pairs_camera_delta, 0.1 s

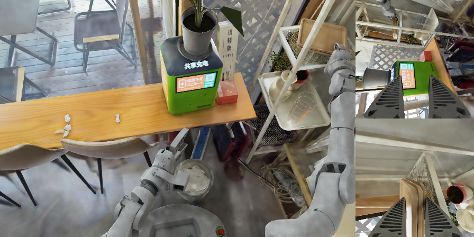R 666 -286 1117, 33 -55 77, -11 78 61, 48. L 24 75 969, 45 -58 68, -5 74 67, 68. Camera 1182, 0 -48 -88

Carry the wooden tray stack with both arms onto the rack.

R: position x=-2 y=+9 z=-4 rotation rx=-0.4 ry=-0.1 rz=+0.2 grip=+1 | L: position x=+0 y=+0 z=+0 rotation rx=+0.1 ry=-0.1 rz=+0.0 grip=+1
